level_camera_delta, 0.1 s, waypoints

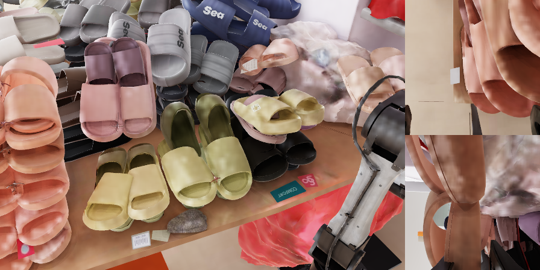R 459 530 721, -5 -9 99, 3 100 9, 25. L -467 427 391, -15 89 42, 93 -3 38, 98. Camera 729, 0 65 76, 100 0 0

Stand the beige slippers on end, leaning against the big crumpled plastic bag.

R490549507496497505495 L500500500500500500500
